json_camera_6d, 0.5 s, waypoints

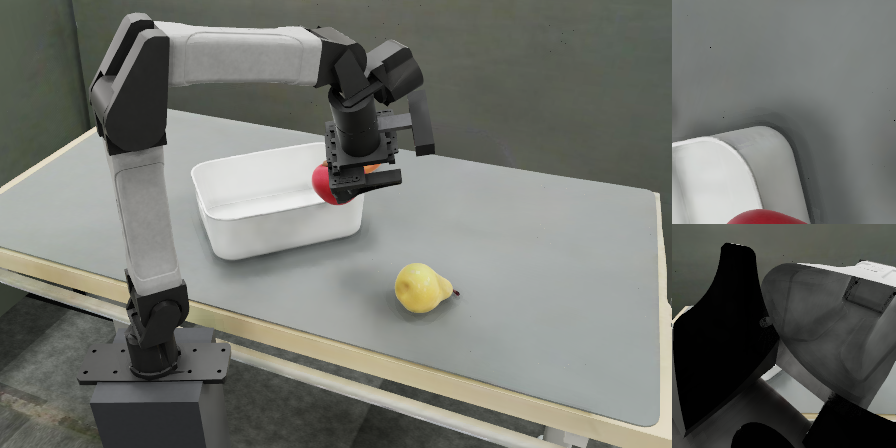R 4 -70 1013, 15 46 88, 7 88 -47, 66. Camera 666, -1 -83 -56
{"arm": {"position": [0.004, -0.070, 1.013], "rotation": [0.985, -0.137, -0.102, 0.073, 0.879, -0.472], "gripper": 0.066}}

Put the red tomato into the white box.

{"arm": {"position": [-0.013, -0.135, 1.077], "rotation": [0.773, -0.574, 0.270, 0.634, 0.682, -0.364], "gripper": 0.026}}
